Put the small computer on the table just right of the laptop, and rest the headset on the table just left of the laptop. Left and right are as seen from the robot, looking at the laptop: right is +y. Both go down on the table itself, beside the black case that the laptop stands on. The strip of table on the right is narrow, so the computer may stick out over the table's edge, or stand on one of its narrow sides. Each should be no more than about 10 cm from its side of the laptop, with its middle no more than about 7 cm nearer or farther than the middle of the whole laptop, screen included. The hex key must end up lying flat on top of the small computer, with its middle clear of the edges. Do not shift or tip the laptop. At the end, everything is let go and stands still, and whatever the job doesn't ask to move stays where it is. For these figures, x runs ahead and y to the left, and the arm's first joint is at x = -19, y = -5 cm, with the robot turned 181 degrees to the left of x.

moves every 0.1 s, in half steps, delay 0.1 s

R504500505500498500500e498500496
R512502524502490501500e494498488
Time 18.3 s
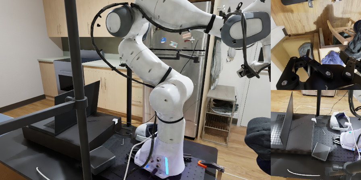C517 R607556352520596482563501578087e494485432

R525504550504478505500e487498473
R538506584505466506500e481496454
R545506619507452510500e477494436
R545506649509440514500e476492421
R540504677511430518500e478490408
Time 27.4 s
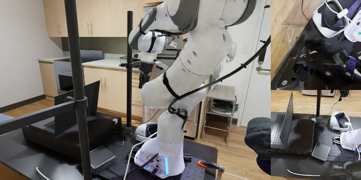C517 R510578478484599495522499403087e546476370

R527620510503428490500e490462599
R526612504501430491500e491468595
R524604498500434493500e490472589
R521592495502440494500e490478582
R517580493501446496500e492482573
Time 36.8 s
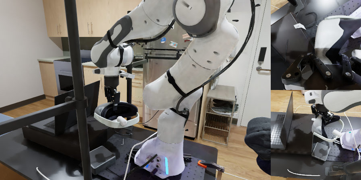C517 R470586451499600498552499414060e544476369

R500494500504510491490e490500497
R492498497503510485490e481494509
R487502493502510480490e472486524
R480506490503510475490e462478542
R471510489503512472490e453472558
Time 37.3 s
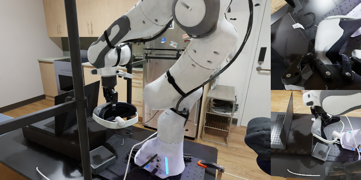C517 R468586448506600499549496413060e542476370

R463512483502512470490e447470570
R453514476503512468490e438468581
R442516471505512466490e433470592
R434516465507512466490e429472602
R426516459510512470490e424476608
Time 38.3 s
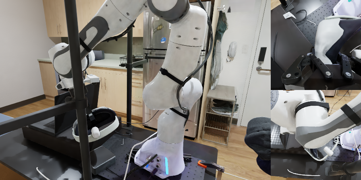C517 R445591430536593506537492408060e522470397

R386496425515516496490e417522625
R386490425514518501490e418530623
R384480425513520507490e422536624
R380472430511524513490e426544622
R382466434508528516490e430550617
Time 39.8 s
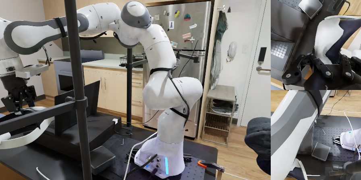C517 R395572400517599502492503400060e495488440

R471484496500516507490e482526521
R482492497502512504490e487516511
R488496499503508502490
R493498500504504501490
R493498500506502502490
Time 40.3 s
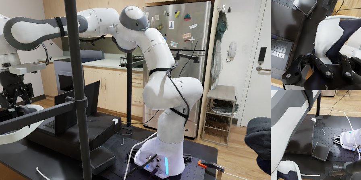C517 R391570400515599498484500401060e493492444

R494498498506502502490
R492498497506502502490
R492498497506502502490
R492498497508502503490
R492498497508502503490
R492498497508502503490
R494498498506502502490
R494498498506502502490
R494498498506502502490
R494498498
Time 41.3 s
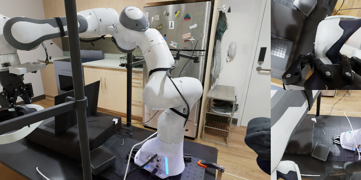C517 R391570400514599498484501401060e493493444

R494500498
R494498498
R496498499
R496498499
R485510511505504504490e492508504
R456542540505508506490e477532518
R421594578507514510490e454568536
R390660611509520514490e432608549
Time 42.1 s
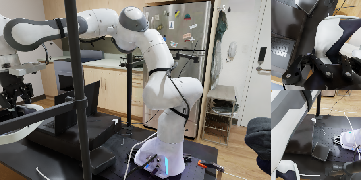C517 R389572403513599501483504402060e492495445

R375726622511522515490e414648557
R406686575505516511490e428624542
R418710559506514509490e428638532
R429714550510510507490e432636515
R439710550516508509490e439628503
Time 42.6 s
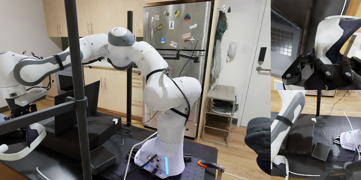C517 R374606425508599508472510404060e482514454

R454672529513504507490e451602496
R466606505505502506490e469566492
R473544493503500507490
R477504491503500507490
R480494490505498506490
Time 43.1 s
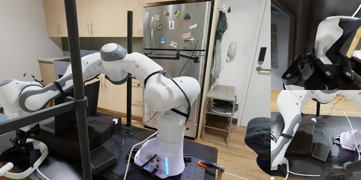C517 R370631432507599512469514406060e475531455

R485498487504498505490
R488498486504498505490
R489500487504498505490
R489500487504498505490
R489500487504498505490
R489500487504498505490
R489500487504498505490
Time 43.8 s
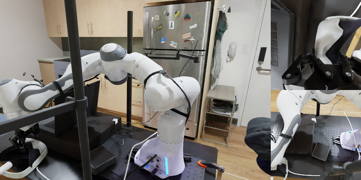C517 R369631432507599513469514406060e475531455

R491500489504498505490
R495500494
hold
R504502505
R504502508
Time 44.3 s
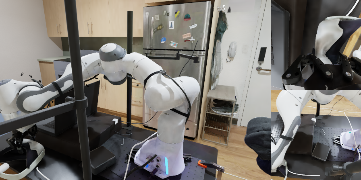C517 R367631430505599513469514406060e474531454

R505500506
R504498505
R505498504
R505498504
R505498504503500500527
R505498504503500500527
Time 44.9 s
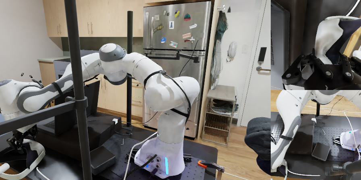C517 R367631430505599513469514406060e474531454

R505498504503500500527
R505498504503500500519
R506500502503500500509
R506504502
R507504500
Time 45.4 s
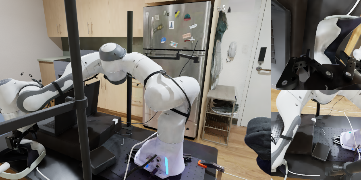C517 R366630430504599514469515406087e474530454

R507504500
R507504500
R507504500
R507504500
R507504500
R506502499
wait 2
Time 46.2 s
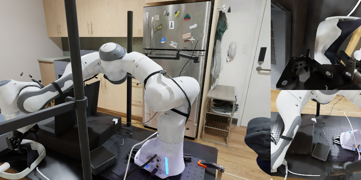C517 R367631431505599515469516406087e474530454

hold
R500490497e504492501
R502460487496498502500e510468500
R507418470492496504500e522434494
R521372451489494505500e538394485
R537334438489492505500e556356474
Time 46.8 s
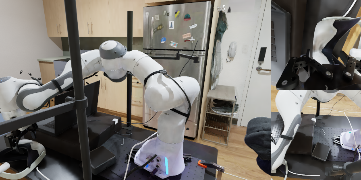C517 R366624427502599512468512406087e477522452

R560318427492492504500e572332458
R581322423496492502500e588322440
R601342422497492500500e598324423
R611370429501496498500e604336408
R612400441e604356400
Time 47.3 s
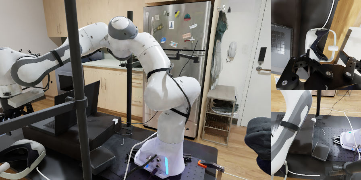C517 R375595412500600506469505405087e486500444

R605428455505500496500e596382402
R588452467506500499500e582408411
R564470477e561438433
R539482487e539464459
R521488488498492499500
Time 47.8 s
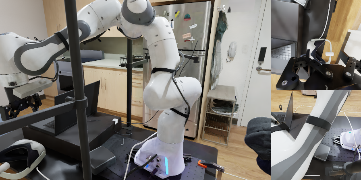C517 R391584405501600509464509407087e499481429

R509490487496492499500
R502490484494490498500
R499488482493490500500
R499488482493490500500
R497488480493490500500
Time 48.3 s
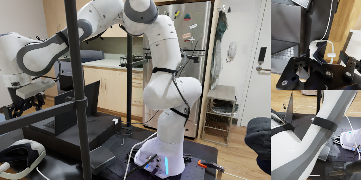C517 R392585406501599510463510408087e501479427

R498488479493490500500
R498488479493490500500
R498488479493490500500
R498488479494488501500
R498488479494488501500
R499488482496490499500
R499490484496492499500
R499490484496494499500
R499490484496494499500
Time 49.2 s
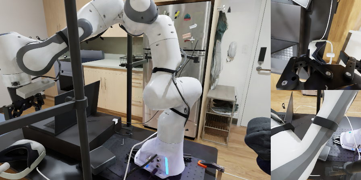C517 R392584405501600510465509407087e501479427

R499490484496494499500
R498490486496494499500
R498490486496494499500
R498490489496494499500
R499492492497494500500
R499492492
R499492492
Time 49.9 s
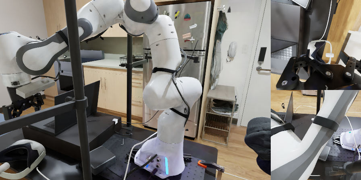C517 R392584405501600509466509406087e502479427

R499492492
R499494492
R500494493
R499498494
R500498497
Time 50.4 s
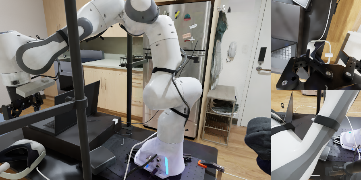C517 R392583404500600509467508406087e502479427

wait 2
R509506501498502496500e501500498
R535522510499510492500e509492487
R570546529499522487500e522480466
R612568554501536481500e541468441
R644580580504552481500e558458413
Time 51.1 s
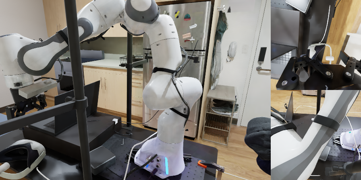C517 R399589405508600504460507408087e504477424

R668578602506566482500e573452390
R683566618509580487500e587452370
R688548626511588495500e596458357
R682528620513592502500e601466354
R670512606514590508500e600478355
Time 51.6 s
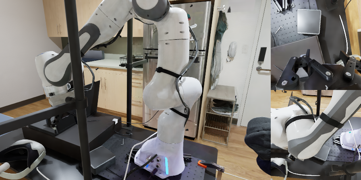C517 R430603426518598494422511439087e515471410

R652504590515582511500e591488364
R624498568513568512500e578496386
R588496542510548510500e558502413
R551496518508528506500e537502445
R524498498504512501500
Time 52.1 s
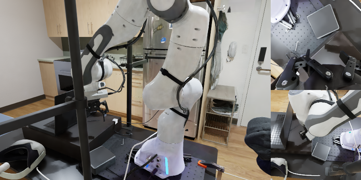C517 R452604440509599494403507477087e527469393

R508500489
R499502484
R497504483
R497504483
R497504483
R497504483
R497504483
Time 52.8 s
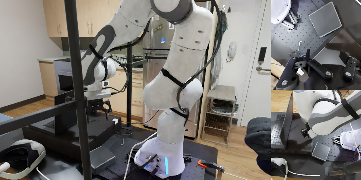C517 R453603441508600495403507478087e529469390

R497504483
R498504489
R499502494
hold
hold
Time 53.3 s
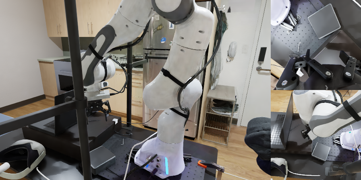C517 R452603439508600495403507479087e529469390

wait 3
R522518511500502500460
R544534525502506501460
R562546537504508505460
R570554546505508506460
R574556548506508509460
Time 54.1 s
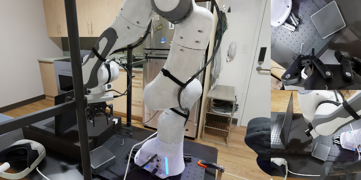C517 R458607442508600495402507483058e529469391

R571554549506508509467
R571554549506508509478
R572554550506508509488
R568550547504506508500
R563554543503506507500
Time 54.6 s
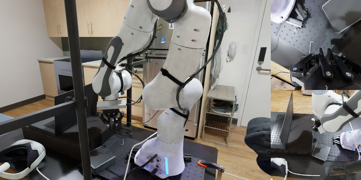C517 R471617450503600498401503490020e528469395

R553556539503504507500
R538544530
R530546524502502504500
R522542521
R519542519
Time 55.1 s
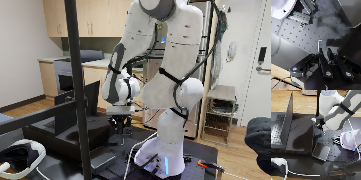C517 R480626455500600499400500495020e524469405

R513532512
R509528509500502500500
R504524505
R503522507
R500522507
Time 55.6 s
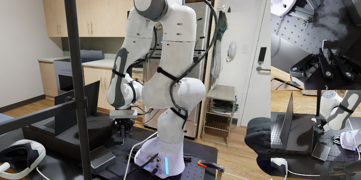C517 R483631457501600499400501496020e522470415

R498522506
R498522506
R497518508499502504500
R496512509
R492506511
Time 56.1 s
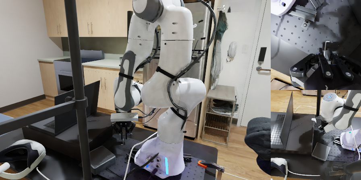C517 R485635456502600499400501496020e522471422

R489502512
R489500512
R492500511
R493500510
R493500510
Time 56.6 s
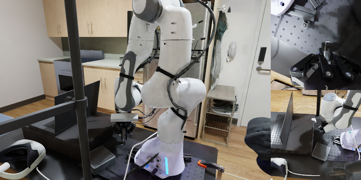C517 R484636457501600499400501497020e522471424

R491498509
R491498509
R491498509
R491498509
R491498509
R491498509
R491498509
R491500509
R494500505
R496500502
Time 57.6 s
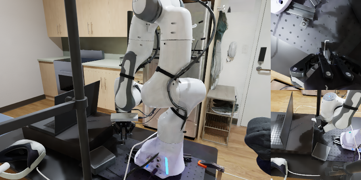C517 R484635458500600499400500497020e522471424

hold
hold
hold
R497506500
R496512499
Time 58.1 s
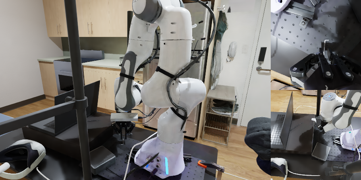C517 R483635458500600500400500496020e522472425

R497514500
R496518499
R494520498
R492516497
R494514498
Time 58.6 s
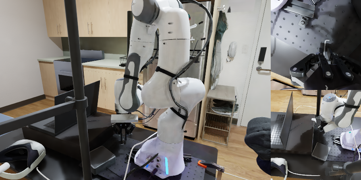C517 R483638458500600499400500496020e521473429

R494512498
R496510499
R497510500
R497510500
R498510499
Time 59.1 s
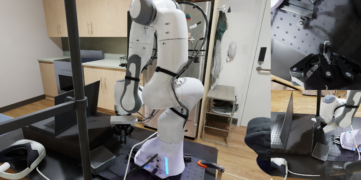C517 R483639458500600499400500496020e520474432

R498510499
R498510499
R498510499
R499510502e494508518
R500510500e496510519
